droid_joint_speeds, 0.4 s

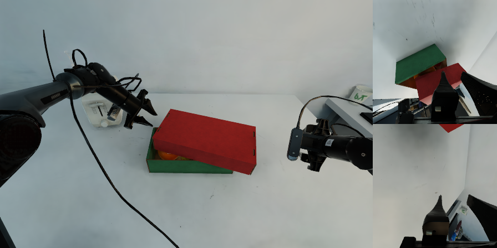R joints -9 74 -38 -6 12 -80, 340 -353 131, 70 -14 -70, 68 -19 71, 58. L joints -3 114 -96 -36 64 -60, 445 147 137, 20 -55 -81, 88 -27 39, 39. Camera 15 32 512, 73 -2 -68, -1 -100 2

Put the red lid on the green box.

[0.17, 0.14, -0.45, 1.04, 1.03, -0.44, 0.60, -0.08, -0.09, 0.16, 0.04, -0.17, -0.01, 0.60]
